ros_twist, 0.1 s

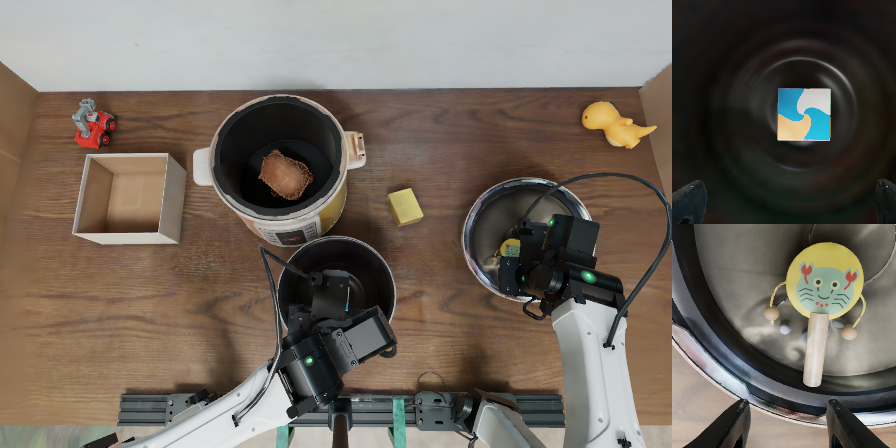R 263 -341 126, 22 -11 -97, -9 -99 9, 37. L 186 23 166, 40 0 -92, -8 -100 -3, 79. Camera 156 0 858, 27 1 -96, 0 -100 -1

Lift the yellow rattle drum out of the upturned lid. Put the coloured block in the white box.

right_twist: {linear: {x: -0.004, y: -0.013, z: -0.020}, angular: {x: 0.09, y: 0.26, z: -0.07}}
right_gripper: {position: 0.031}
left_twist: {linear: {x: 0.000, y: 0.000, z: 0.000}, angular: {x: 0.00, y: 0.00, z: 0.00}}
left_gripper: {position: 0.078}
